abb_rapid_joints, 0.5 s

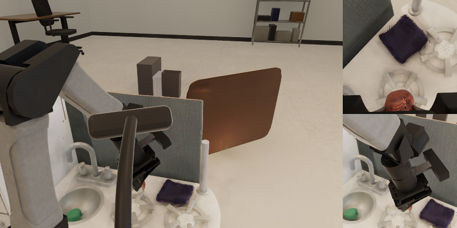R joints -9 96 48 -20 8 34, 308 -46 113, 33 -19 -92, -68 -73 -9, 35. Camera -190 -291 616, 86 23 -45, 25 -97 0
MoveAbsJ [-8.5,96.5,47.9,-20.4,8.2,34.2], vmax, fine, tool0;
g_MoveTo 35.3;

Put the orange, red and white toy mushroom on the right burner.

MoveAbsJ [-20.3,102.5,53.4,-21.0,5.0,21.0], vmax, fine, tool0;
g_MoveTo 29.0;
